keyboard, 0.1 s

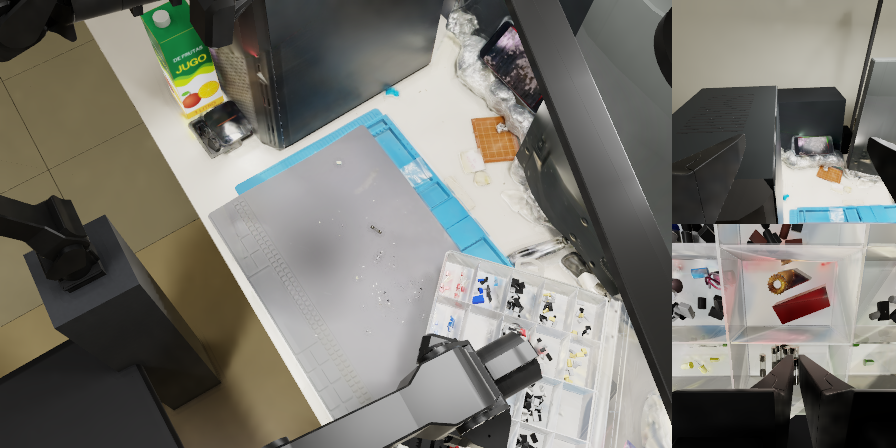R 111 851 112, 1 100 0, -28 0 -96, 2. L -94 494 543, 84 19 51, 51 3 -86, 86. Camera 948, 0 91 42, 100 0 0

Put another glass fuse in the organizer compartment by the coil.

R> x2
